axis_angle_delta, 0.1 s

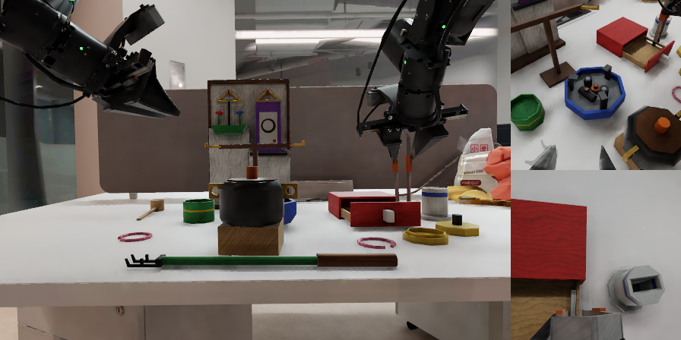R 542 -260 123, 68 -12 -72, -2 -99 14, 31. L 407 123 189, 66 -63 -42, -69 -72 0, 28. Camera -32 -14 118, 100 3 -3, 3 -100 -2

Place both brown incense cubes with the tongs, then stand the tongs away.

right position: 0.2 0.0 -0.3; rotation: 0.15 -0.21 -0.96 0.4; gripper: 2.7
left position: 0.0 0.0 0.0; gripper: 2.8
